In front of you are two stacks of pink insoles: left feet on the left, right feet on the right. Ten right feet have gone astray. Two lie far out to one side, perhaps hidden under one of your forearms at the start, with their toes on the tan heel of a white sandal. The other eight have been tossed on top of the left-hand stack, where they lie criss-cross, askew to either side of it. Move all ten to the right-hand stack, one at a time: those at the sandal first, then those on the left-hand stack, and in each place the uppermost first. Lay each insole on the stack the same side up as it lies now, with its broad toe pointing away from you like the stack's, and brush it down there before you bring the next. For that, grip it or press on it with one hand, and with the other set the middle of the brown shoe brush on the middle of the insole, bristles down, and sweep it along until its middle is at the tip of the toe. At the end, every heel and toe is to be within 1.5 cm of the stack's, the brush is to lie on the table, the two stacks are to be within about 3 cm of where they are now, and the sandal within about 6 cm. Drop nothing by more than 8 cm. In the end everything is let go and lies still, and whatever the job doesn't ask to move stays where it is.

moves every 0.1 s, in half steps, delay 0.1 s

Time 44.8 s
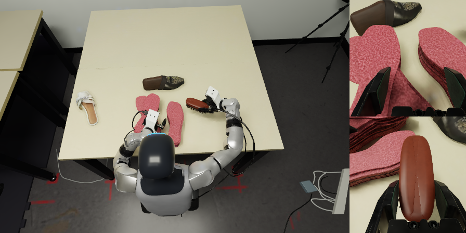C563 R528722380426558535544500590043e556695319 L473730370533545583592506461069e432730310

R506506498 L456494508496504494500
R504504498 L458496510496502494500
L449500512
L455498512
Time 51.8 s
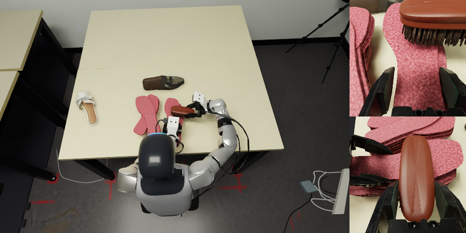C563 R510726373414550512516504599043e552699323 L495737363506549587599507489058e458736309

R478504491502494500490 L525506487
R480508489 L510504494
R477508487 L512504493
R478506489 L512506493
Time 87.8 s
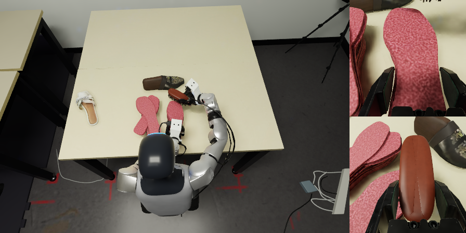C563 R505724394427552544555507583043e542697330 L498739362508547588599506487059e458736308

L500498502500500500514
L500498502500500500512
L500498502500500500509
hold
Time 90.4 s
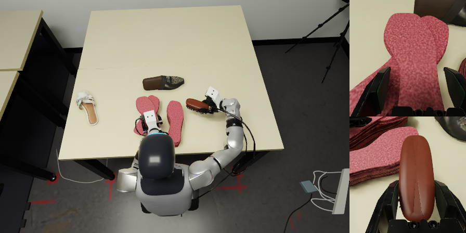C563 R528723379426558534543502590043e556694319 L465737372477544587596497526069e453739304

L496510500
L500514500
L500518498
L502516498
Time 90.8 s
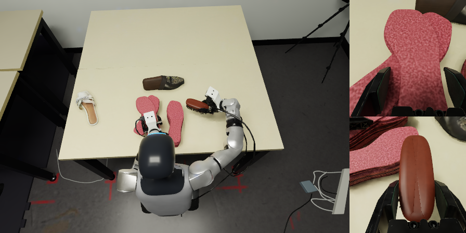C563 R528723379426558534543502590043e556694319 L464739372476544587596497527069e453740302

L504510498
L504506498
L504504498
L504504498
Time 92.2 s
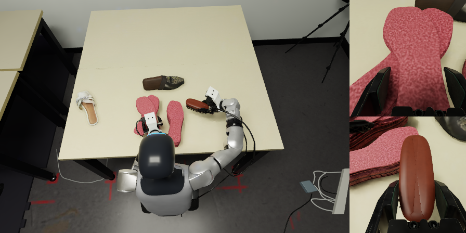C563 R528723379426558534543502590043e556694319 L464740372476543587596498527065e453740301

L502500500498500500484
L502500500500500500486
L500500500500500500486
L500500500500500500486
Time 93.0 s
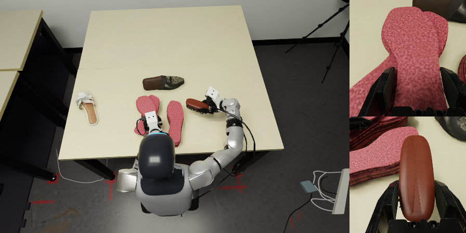C563 R528723379426558534543502590043e556694319 L465737372477545587597499526059e454739303

L518462501504512500490
L536482500506526504490
R472500493502488504490 L564482493506536504490
R472500493502488504490e496504504 L550484492506526504490e504498504
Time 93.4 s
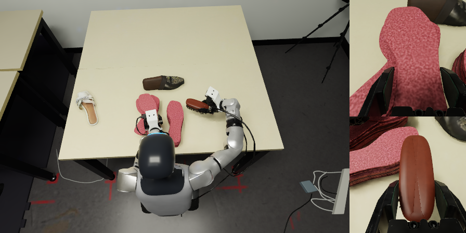C563 R528723379426558534543502590043e556694319 L468733372483544588598501518059e456738306

R452502488502480506490 L561484487504526504490
R464502490502484504490 L540486492504518504490
R472502493500488502490e494502506 L528488495504512502490e502496506
R490498498e498498502 L510490500e494498508
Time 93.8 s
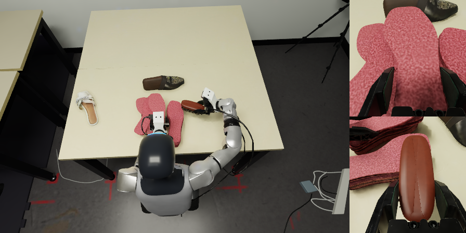C563 R522723378422556528535502594043e555695320 L477732370496543590600503503059e457738306

R474496493500488502490 L534492492502508500490
R474496495502488502490e494502506 L530492493502506500490e504496508
R480496495502492502490e496500504 L522492495e498496510
R474496493502488502490 L532496491500508502490
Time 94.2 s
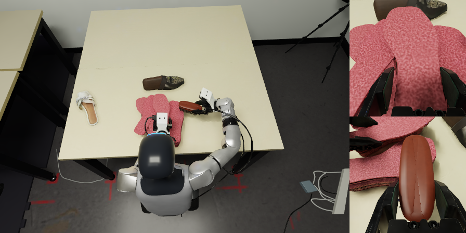C563 R520723377420555525531503595043e554696321 L481732369499543590600504499059e457737306

R474496493502488502490e494500506 L532496491500508502490e506494508
R466494492502486504490 L544496490500512502490
R480494495500490502490e494500508 L524496495500508502490e502494510
R484496497500492502490e494500506 L516494497e498494510
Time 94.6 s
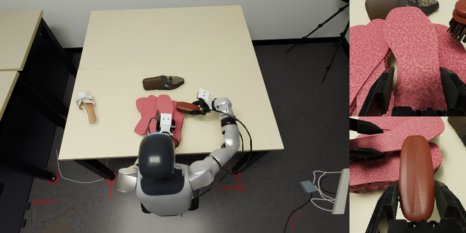C563 R516723376418553521526503597043e553696322 L487733367503544590600506494059e457737308

R476500495502490502490 L526500491498504502490
R480502495502492500490e494504506 L526500493e508494506
R482500497502492500490e494502506 L518498495e502494508
R478500495500490502490 L520500495500502502490
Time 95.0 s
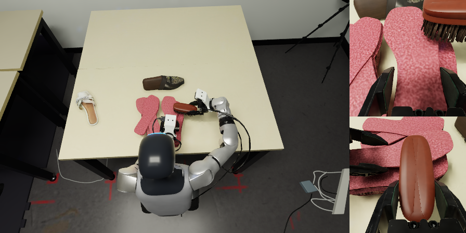C563 R513723375416552517521503598043e552697323 L491734366505546589599507490059e459736309

R482502497500492502490e492502508 L520498493e506494508
R476504493500488502490 L531500489498502502490
R484500497502492500490e494502506 L516498495e506494508
R478500495502490502490 L524500493500502502490
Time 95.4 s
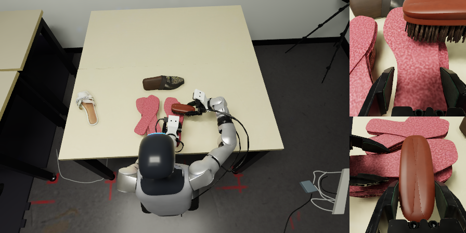C563 R510724375415551513517503598043e551697324 L495734364506547588599508488059e459735310

R486498497502494500490e494500504 L512496499e502494510
R486498497502494500490 L514496497
R484500493 L506498500
R478504489 L504500500
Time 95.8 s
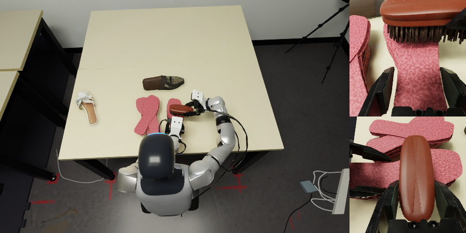C563 R508724374414550511514503599043e550698324 L498735363508548587599510486059e460735310

R477504487 L502500502
R482506489 L498500502
R484506489 L496502502
R484508489 L496502502
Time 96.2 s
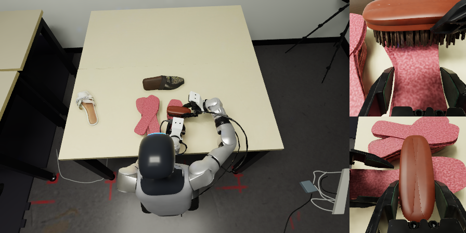C563 R505725372414550510513502599043e551698324 L499736362508548587599510486059e460735310

R484506489 L496500504
R488504491 L496498504
R494502496 L496496504
R496502498 L496496504
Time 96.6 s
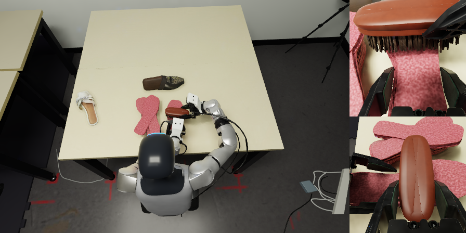C563 R503726371414550510513503599043e552698323 L499737362508548587599510486059e460735310

L496496504
L496496504
L496496504
L498496502
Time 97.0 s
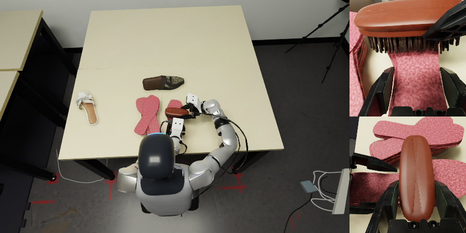C563 R503726371414550510513503599043e552698323 L499737362507548588599509487059e460735309

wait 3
R500510500 L498502500500500502490
R500522500 L498506500500498506490
R500528500 L498508500
R500528502 L500508498
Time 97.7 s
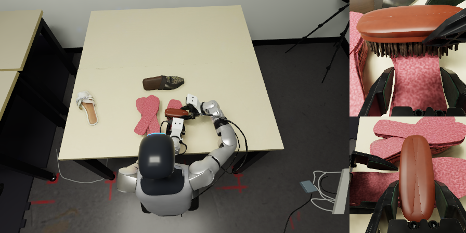C563 R502728371414550509513504599043e551699323 L498737363506547588599510488059e460735309

R500524502 L500506498
R500522502 L500506498
R499518514500510498490 L500504498
R499516526496520498490 L500504498
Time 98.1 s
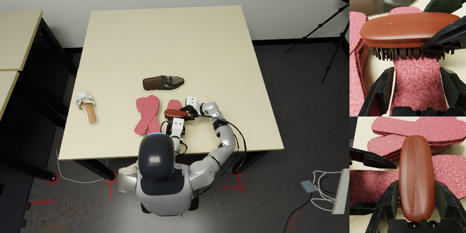C563 R501730371413549510513502599043e550701323 L498738363505547588599511488059e460735309

R496516550494532498490 L502504498
R493516568492538498490
R490516580492542498490
R494516584492544496490
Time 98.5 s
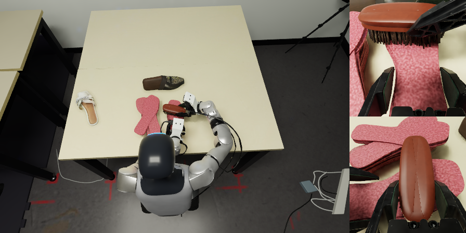C563 R499731379415548523528503596043e547702326 L498738363505547588599512488059e460735309

R496516584492544496490
R500516582492544494490
R503514570492538494490
R505514556492534494490
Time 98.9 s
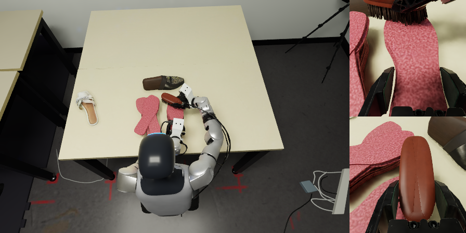C563 R495731395424549543552507585043e537701331 L498738363505547588599512489059e460735309

R511514533494522494490
R511512515496512494490
R512486501498504494490
R510466498
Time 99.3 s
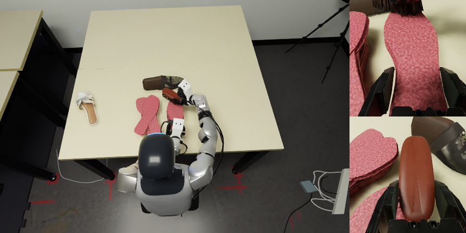C563 R496731399429550549560508580043e533700333 L498738363505547588599512488059e460735309

R504458494
R503464488502494500490 L498500500
R515474485502492500490
R521480485502490500490 L498498500
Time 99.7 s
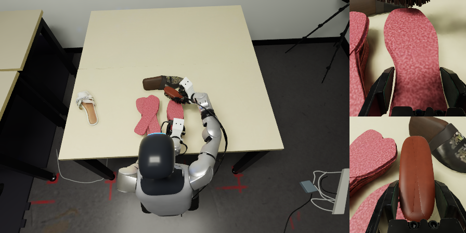C563 R499726398430552549561507579043e537697332 L498738363505547588599512488059e460735309

R515488485500490500490
R515492487500494500490
R515494489502494498490
R513492489 L500498500
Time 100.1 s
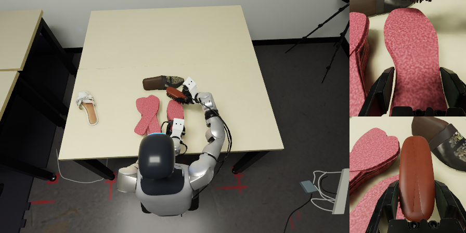C563 R503724396428552546557507582043e540696331 L498738362505547588598513488059e460735309

R510492490502494500490
R510492490
R506494494
R504494498
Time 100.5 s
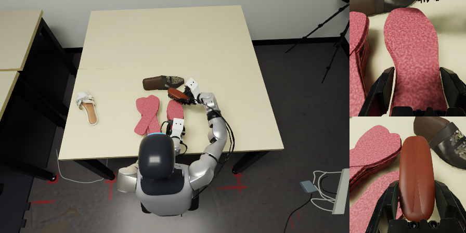C563 R504724394427552545556507583043e542696330 L498738362505547588599512488059e460735309

R498496500
R500496500
R500496500
R500496500
hold
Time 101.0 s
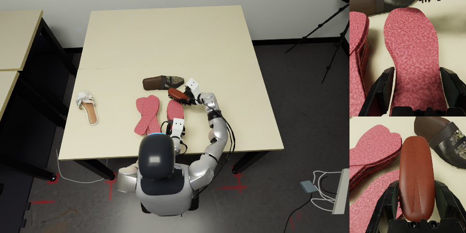C563 R504723394427552544555507583043e542696330 L498738362505547588599512488059e460735309

hold
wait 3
L500498500500500500514
L500498500500500500512
L500498500500500500509
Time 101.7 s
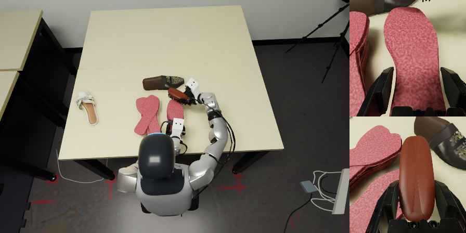C563 R504723394427552544555507583043e543696330 L498738362505548588599512488065e460735309

hold
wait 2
R525498485500496496490 L500480510502502498500
R551498470500492494490 L497464518502504498500
R558498467500490494490 L497460518
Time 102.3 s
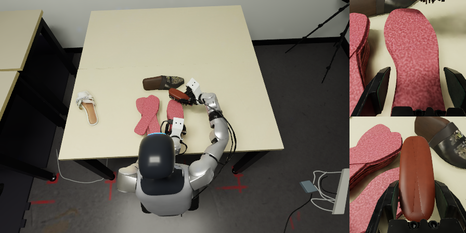C563 R509723392427553544555506584043e545696328 L498735364506547588599512487069e459734311

R552500462500488494490 L471476519502512498500
R554500460500488492490 L445490524506520496500
R558500463500490492490 L433494525508522494500
R556500462500488492490 L437494517504524492500e414502492
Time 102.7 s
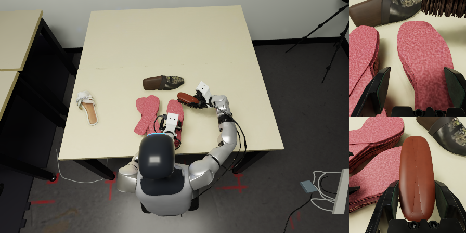C563 R519722386427555539549504587043e552694323 L489732368513544589597512480069e451733313

R560500461500488492490 L435496513500526490500e411496486
R560502465500492492490 L433496511500522492500
R537504478500496496490 L429498511498518494500
R516504491 L431502511496518492500
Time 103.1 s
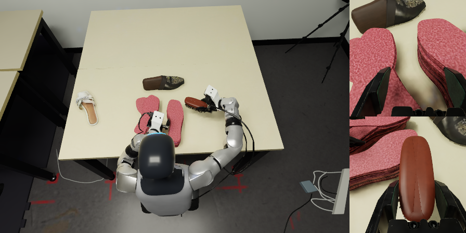C563 R528722380426558535544501590043e555693320 L479733370525544586594509468069e437732311

R504502498 L427504511496514494500
R504500500 L431504511496512492500
R504502502 L435502513498508494500
R506502502 L437502513498504496500
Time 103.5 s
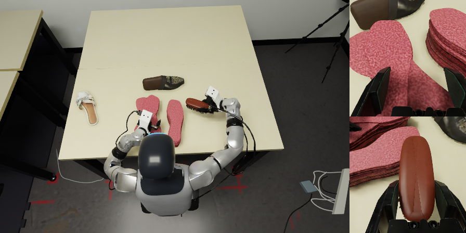C563 R528722379426558535543501590043e556693319 L468735371535547581591504458069e424728306

R504502500 L447498514500502496500
L455498512500500498500
L467506511
L480510509
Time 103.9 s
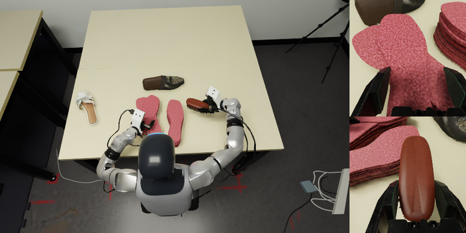C563 R529722379426558535544502590043e556693319 L462737371539547579589501455069e419725302

L484514507
L488510505
L488512503
L488512505
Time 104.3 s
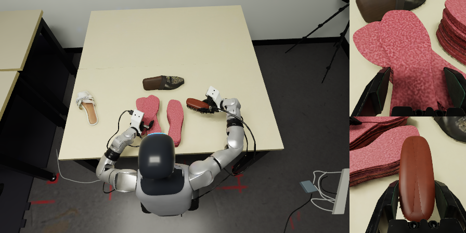C563 R529722379426558535544502590043e556693319 L461739372539547579589501455069e419726300

L488516505
L488514505
L488510503
L488508501
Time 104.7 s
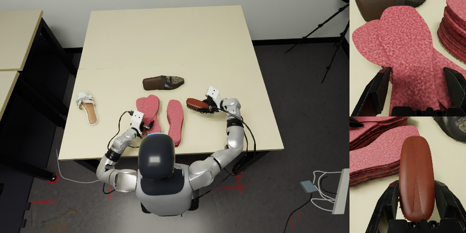C563 R529722379426558535544502590043e556693319 L461740372539546580589502455069e419726300

L490506502
L488506501
L488506501
L488506501
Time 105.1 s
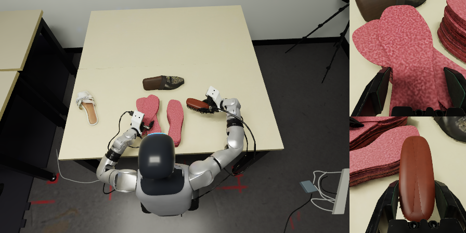C563 R529722379426558535544502590043e556693319 L461741372539546580589502455069e419726300

L490504502
L490504502
L492504500
L494502500
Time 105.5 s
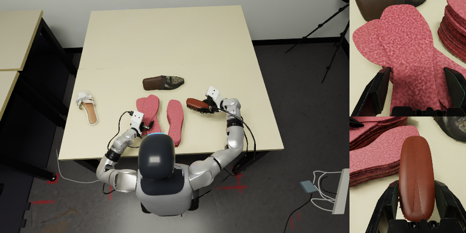C563 R529722379426558535544502590043e556693319 L460741372539546580589502455069e419726299

L496502500
L496502500
hold
hold
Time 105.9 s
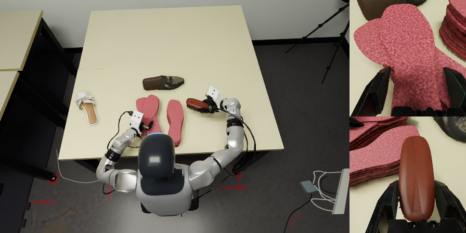C563 R529722379426558535544502590043e556693319 L460741372539546580590502456069e419726299

hold
hold
L500502500500500500476
L502500500500500500475
L502500500500500500484
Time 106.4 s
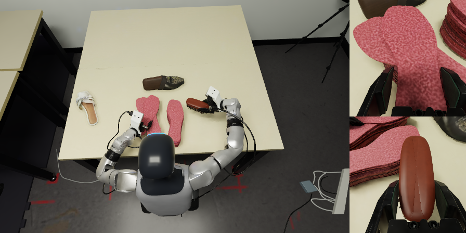C563 R529722379426558535544502590043e556693319 L459741372538547580590502456060e419726299

L502500500500500500485
L502500500500500500486
hold
L502468500
L502438500
L504434498
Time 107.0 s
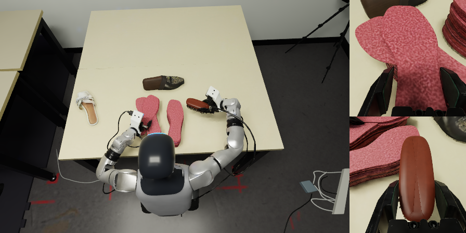C563 R529722379426558535544502590043e556693319 L458740373536548580590504457060e419726300

L538444496506500494490
L566464491510496494490
L583468488512498495490
R480500495502490502490 L583482484508494498490
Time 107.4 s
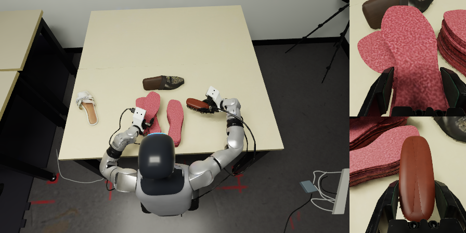C563 R529722379426558535544502590043e556693319 L464733372534546582592504460060e423726306

R458500490502482504490 L585488482506492498490
R447500486502478506490 L585492480506492498490
R443498483502476506490 L579494480504488502490
R439494483502474508490 L583496480504484502490
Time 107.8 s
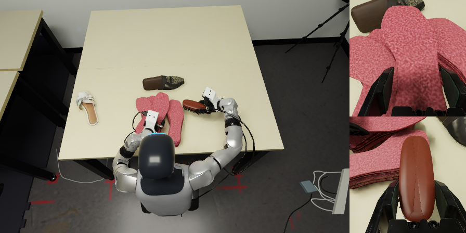C563 R523722378423556529537502593043e555694320 L477732369527544585594505467059e436732310

R441492485502474508490 L581500480502482502490
R443494485504476508490 L571506477498480504490
R451500486504478506490 L565504477498482502490
R455504486502480504490 L559502479496484502490
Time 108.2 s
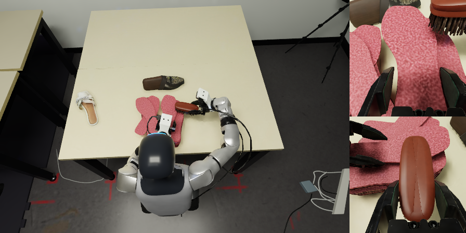C563 R514722375417552519524503597043e553695322 L490733366516546587597507478059e451735311

R470504491500486502490e490504510 L537498488500492502490e546498494
R486500497500492500490e494500506 L522494493e520496501
R484500497502492500490 L522494491502498498490
R484500497502494502490e496500504 L526494491e512494505
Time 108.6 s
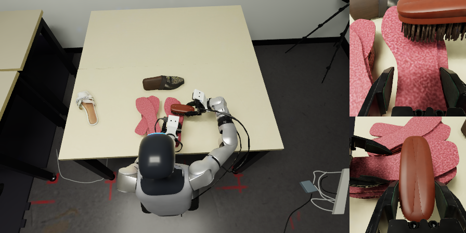C563 R510723374415550513517504598043e552696323 L494735364508548587599510486059e459735310

R484500495502494500490 L531492489500500494490
R482502491 L520496493
R478502489 L522498491
R478504489 L518498493
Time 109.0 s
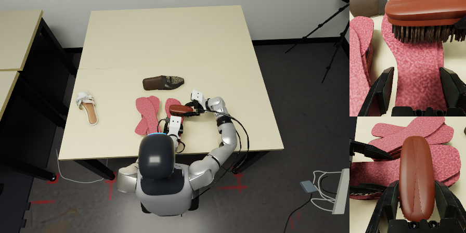C563 R508723373414550511515503599043e551697323 L496735363506549587599510487059e460735310

R480506489 L516500495502502496490
R482508489 L516500495
R484508489 L516500495
R482508489 L518498493500504494490
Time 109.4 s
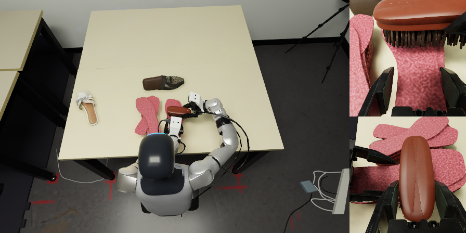C563 R505724371414550511515503599043e552697322 L496736363505549587599510489059e460735310

R486504491 L516496495500502494490
R492502494 L516496495500504494490
R496502498 L516496495500504494490
L516494495500504494490
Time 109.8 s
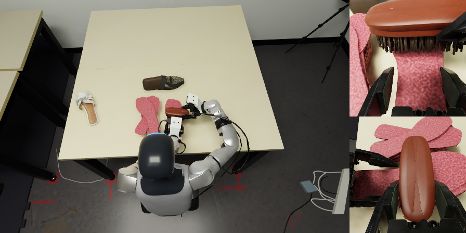C563 R503725370414550511514503599043e553697322 L496737363505549587599510489059e460735310

L514494495502504496490
L512496495
L508496496
L504496498
